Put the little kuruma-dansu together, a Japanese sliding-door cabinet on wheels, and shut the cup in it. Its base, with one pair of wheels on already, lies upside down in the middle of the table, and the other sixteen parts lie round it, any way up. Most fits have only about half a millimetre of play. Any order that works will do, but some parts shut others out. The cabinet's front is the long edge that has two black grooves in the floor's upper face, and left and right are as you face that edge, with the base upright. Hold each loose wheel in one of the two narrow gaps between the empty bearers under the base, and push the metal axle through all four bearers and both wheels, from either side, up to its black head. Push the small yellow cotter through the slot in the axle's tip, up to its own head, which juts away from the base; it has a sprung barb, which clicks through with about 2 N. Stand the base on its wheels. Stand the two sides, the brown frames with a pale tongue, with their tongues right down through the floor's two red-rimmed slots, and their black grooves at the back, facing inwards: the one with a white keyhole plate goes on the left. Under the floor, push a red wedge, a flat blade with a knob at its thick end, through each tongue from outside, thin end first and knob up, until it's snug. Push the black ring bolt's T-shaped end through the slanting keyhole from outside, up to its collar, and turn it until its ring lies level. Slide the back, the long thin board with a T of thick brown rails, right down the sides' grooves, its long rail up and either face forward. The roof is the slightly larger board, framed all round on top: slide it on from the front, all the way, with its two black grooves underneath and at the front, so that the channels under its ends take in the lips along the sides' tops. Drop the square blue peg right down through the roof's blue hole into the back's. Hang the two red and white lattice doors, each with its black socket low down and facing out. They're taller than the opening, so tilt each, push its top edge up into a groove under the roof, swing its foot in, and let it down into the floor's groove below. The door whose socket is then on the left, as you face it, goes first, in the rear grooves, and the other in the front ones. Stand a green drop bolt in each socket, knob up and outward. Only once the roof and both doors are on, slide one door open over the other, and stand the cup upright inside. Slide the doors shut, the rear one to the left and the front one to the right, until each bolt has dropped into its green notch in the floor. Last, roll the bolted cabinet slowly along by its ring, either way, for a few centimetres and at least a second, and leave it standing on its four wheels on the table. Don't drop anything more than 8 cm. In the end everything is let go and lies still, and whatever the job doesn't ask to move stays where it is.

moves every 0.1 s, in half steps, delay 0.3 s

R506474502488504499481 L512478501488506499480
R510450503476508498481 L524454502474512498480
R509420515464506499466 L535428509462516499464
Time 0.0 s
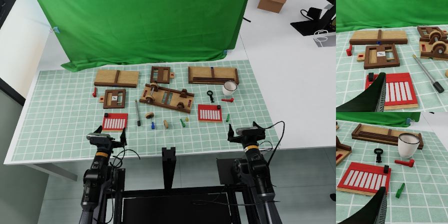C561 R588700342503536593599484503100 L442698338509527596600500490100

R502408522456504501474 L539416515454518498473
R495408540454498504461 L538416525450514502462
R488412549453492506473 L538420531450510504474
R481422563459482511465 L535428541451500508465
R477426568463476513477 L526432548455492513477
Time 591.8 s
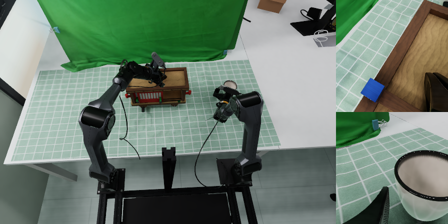C561 R592725408540531586591501458094 L501689402560569539554501416000

R503508512 L498506498
R501508510 L498506498
R501510510494496500500 L498506498
R499512510494496500500 L498506498
R499512508494496500500 L500506498
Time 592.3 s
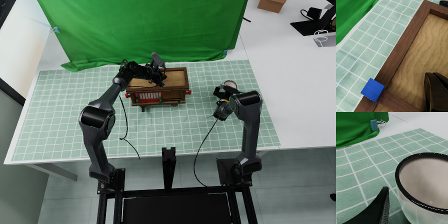C561 R593726410541531586590501457094 L501689402560569539554501416000

R496510506496496500500 L498506498
R496508504 L498506498
R496506502 L498506498
R496504502 L500506498
R496506502 L500506498
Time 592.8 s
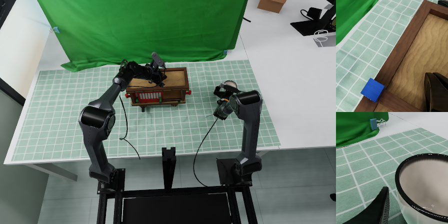C561 R593727412541531586590500457094 L501689402560569539554501416000

R496504502 L498506498
L498506498
L498506498
L500506498
L498506498
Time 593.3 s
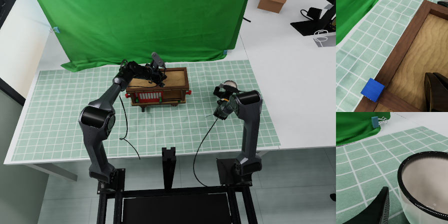C561 R593727412540532586591500458094 L501689402560569539554501416000

L498506498
R500500500500500502460 L498506498
R500500500500500502460 L500506498
R500498500500500500460 L498506498
R500498500500500500460 L498506498
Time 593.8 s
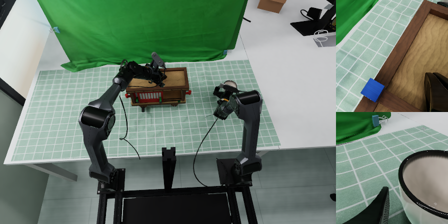C561 R593727412539533586591499458080 L501689402560569539554501416000

R500498500500500500460 L498506498
R500498500500500500460 L498506498
L498506498
L498506498
L498506498
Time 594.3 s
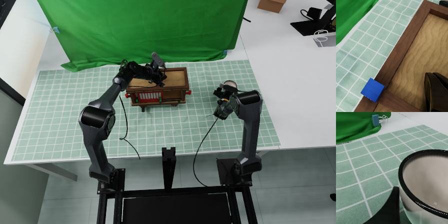C561 R593728412539533586591499459072 L501689402560569539554501416000

L498506498
L498506498
L498506498
L498506498
L498506498
R500468500 L498474498
R500438500 L500442498500500500500
R474424474498496498490 L481412492498496500500
R448428444496492496490 L460384493500490500500
R427456412490486493490 L420398502500474504500
R418476395489482491490 L385420509499460510500
R427488382489480489490 L367454512499452512500
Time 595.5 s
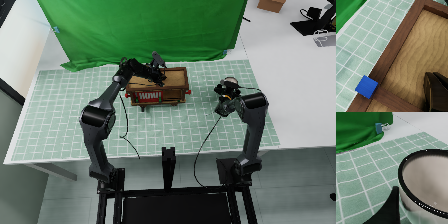C561 R591718411538534586592499460072 L500687400559574533552497415000

R439492375489480489490 L367478510497450512500
R450490372493478485490 L395496506501460508500
R454488374495478484490 L423506506506468504500
R431482400501476486490 L457486513512480501500
R409478427505476490490 L479464518516488497500
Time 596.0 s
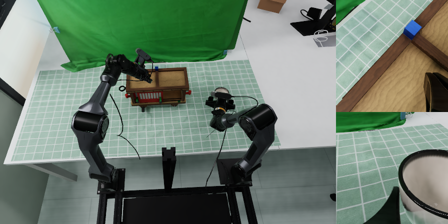C561 R573714387525541588597491477072 L479685399541583537571496430000

R388474465508480497490 L484460519516492497500
R378472493512486503490 L484460519516492497500
R373474512513492509490 L484458519514492497500
R372480516511494509490 L486460519514494497500
R384486515509496509490 L491460515512496497500
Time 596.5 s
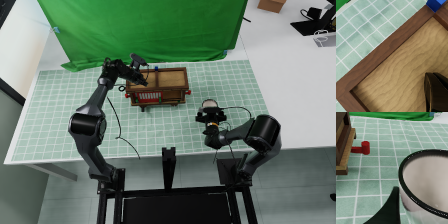C561 R551711371508541591599487497072 L474689398536585539577497436000

R397488514509496509490 L497464512512498497500
R413492513508498507490 L501474508508498499500
R423494514508498507490 L504486504
R424494518508498505490 L504494502
R424496524508498507490
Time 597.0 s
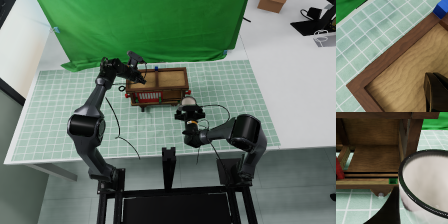C561 R525709374499538593600496503072 L472685400535583544579500438000

R441496538506498504490
R458496547 L500504498
R477498534
R490500519
R495500508
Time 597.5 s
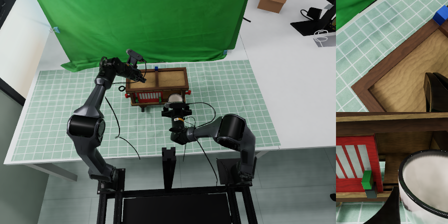C561 R512709378496535593600500505072 L472684400535582545579500439000

R498500504
R498500504
R498500504
R498498504
R500496502
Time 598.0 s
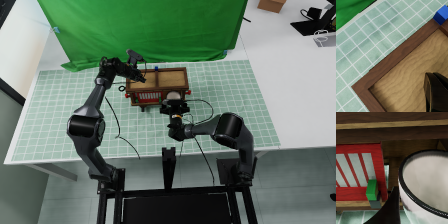C561 R511709381496536593600500505072 L471684400535582545579500439000

R500496502
hold
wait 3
R501500508 L500510498
R499500514 L500518498
R498502520 L500524500
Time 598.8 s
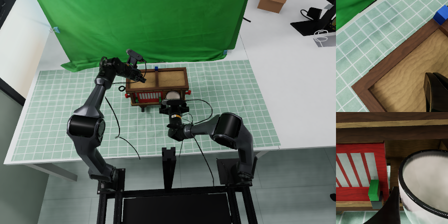C561 R510709382495535594600500505072 L471684400535582545579500439000

R496502520 L500522504
R494504520 L500522506
R495506518 L502522506
R493508517 L504512504
R493508517 L504510502
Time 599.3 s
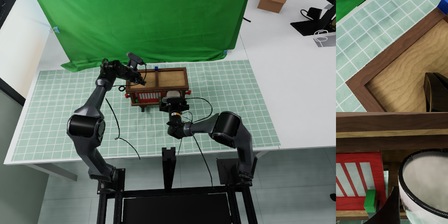C561 R510709385497533594600499504072 L471689399534583544579500439000

R493508517 L502510502
R493508515498496502490 L502510502
R493506512 L502510500
R494510506 L502510500
R492514499 L502510500
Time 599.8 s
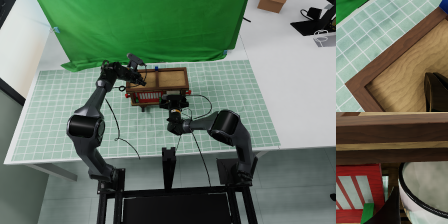C561 R510709389497533594600499503072 L471689400535582545579500439000

R492516497 L500510500
R494516498 L500510498
R494512498498498502514 L500508498
R494508498498498502507 L500508498
R496506498 L498508498
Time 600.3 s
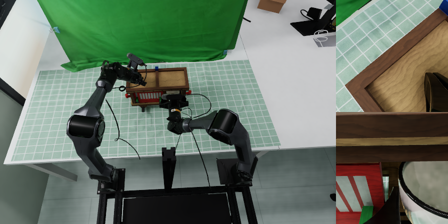C561 R510710391496533594600498504072 L471689400535581546579500439000

R496508496 L498508498
R496508496 L500508498
R496508496 L500508498
R496508496 L500508498
R496508496 L500508498
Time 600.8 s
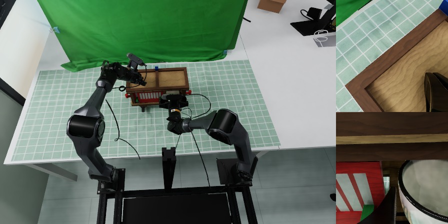C561 R510710391496532595600499504079 L471689400535581546579500439000

R496508496 L500508498
R498508496 L500508498
R498506498 L500508498
R498506498 L500508498
R500506498 L500508498
R500504498 L498508498
L498508498
L500508498
L500508498
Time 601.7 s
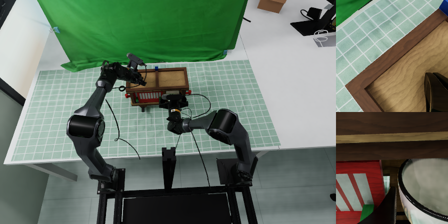C561 R510711391496533594600500505079 L471689400535581546579500439000

L500508498
L500508498
L500508498
R501502482 L500508498
R503504464 L498508498
R504504450 L498508498
R508496448504504504500 L500508498
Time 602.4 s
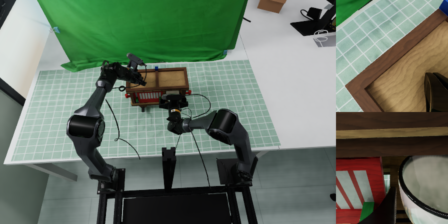C561 R510711390495534594600500505078 L471689400535581546579500439000

R511496465506506506460 L500508498
R511502483506508506460 L500508498
R513508493506508504463 L498508498
R512516497504508502483 L498508498
R512510499504506502494 L500508498
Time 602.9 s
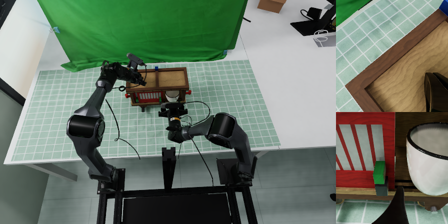C561 R508715381493535593600498509053 L471689400535581546579500439000

R510500501504504502500 L500508498
R507492511506504502500 L500508498
R504490520506504502500 L498508498
R502488526506504502500 L498508498
R503486534506504502500 L498508498
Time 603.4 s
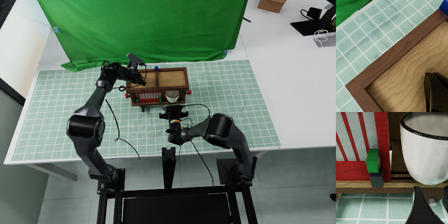C561 R510719380494535593600499506026 L471689400535581546579500439000

R501486536506504502500 L500508498
R499488536 L500508498
R497488536 L500508498
R497488536 L498508498
R498488526 L498508498
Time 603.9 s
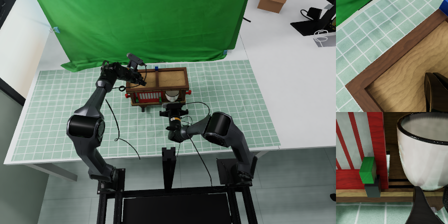C561 R510719384495534594600499505026 L471689400535581546579500439000

R498488524 L498508498
R498488524 L500508498
R500488526 L500508498
R500488528 L500508498
R500486528 L498508498
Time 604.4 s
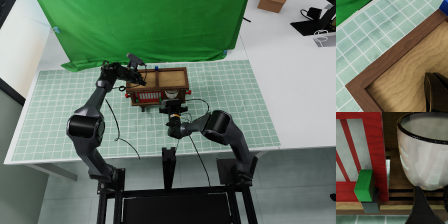C561 R509719388495534594600499505026 L471689400535581546579500439000

R500486528 L498508498
R500486522 L500508498
R499488516 L500508498
R499488512 L500508498
R499488510 L498508498
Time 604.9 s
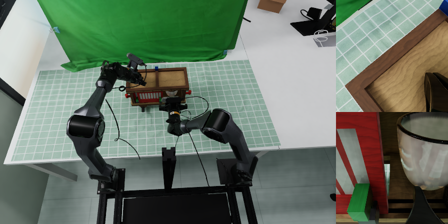C561 R509719392495534594600499505026 L471689400535581546579500439000

R501486510 L498508498
R501486510 L498508498
R501488508 L500508498
R502490506 L500508498
R502494502 L500508498
R500494502 L498508498
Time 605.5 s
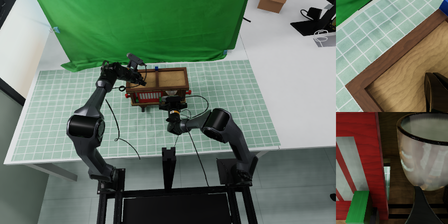C561 R509718393495534594600499505026 L471689400535581546579500439000

R500496500 L498508498
R502496500 L500508498
L500508498
L500508498
L498508498
R501496486 L498508498
R502494474 L500508498
R502494468 L500508498
R504498472 L500508498
R504502474 L498508498
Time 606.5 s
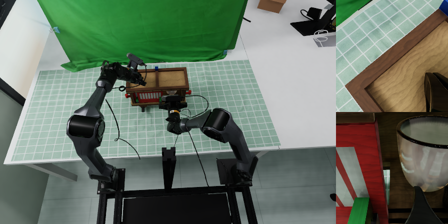C561 R509717393496533594600499505026 L471689400535581546579500439000

R504504476 L498508498
R506504474 L500508498
R506504474 L500508498
R506504474 L500508498
R506504476 L498508498
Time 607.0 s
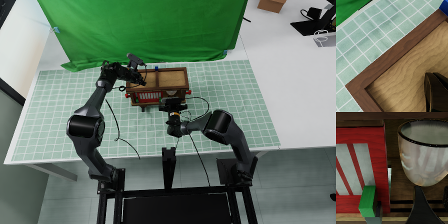C561 R509715389495531595600499505026 L471689400535581546579500439000

R505506482 L498508498
R505506486 L498508498
R505506490 L500508498
R505506490 L500508498
R505506490 L500508498
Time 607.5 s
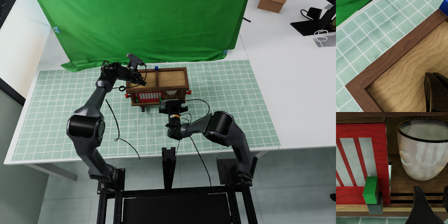C561 R509715386495531595600499505026 L471689400535581546579500439000

R505506490 L500508498
R503506492 L500508498
R502504496 L498508498
L498508498
L498508498
L500508498
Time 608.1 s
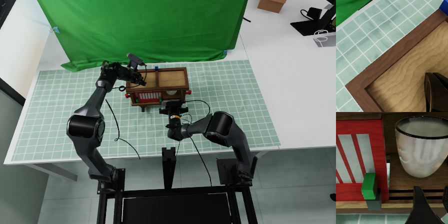C561 R510715385496532595600499504026 L471689400535581546579500439000

L500508498
R496498476499494492500 L500508498
R496492452497490482500 L498508498
R486494447499480466491 L498508498
R479496454500472452491 L498508498
R456496471504468448488 L500508498
R435498481506466448492 L500508498
R412500491505468456493 L500508498
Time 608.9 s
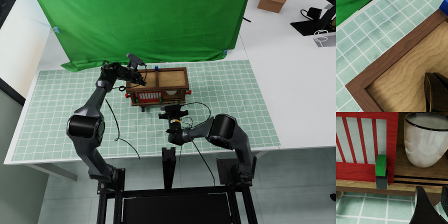C561 R508714378492534594599489512020 L471689400535581546579500439000

R398504496507468462500 L498508498
R411514513504474470494 L498508498
R428520528504480478500 L498508498
R454518525503488486500 L500508498
R475512518501492492500 L500508498
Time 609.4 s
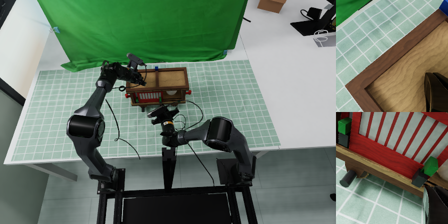C561 R493713375482533593585457531000 L471689400535581546579500439000

R487508509500496496500 L500508498
R490504505 L498508498
R490504505 L498508498
R492504505 L498508498
R494504506 L500508498
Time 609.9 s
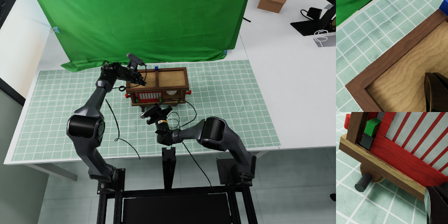C561 R489715378480534592581453535000 L471689400535581546579500439000

R496504504 L500508498
L500508498
L500508498
L498508498
L498508498
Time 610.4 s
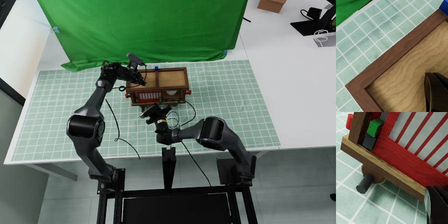C561 R487716378479534592581453535000 L471689400535581546579500439000

R499502510 L500508498
R498506520 L500508498
R498510528 L498508498
R498510530 L498508498
R503508518 L500508498
R509504509 L500508498
R514502501 L500508498
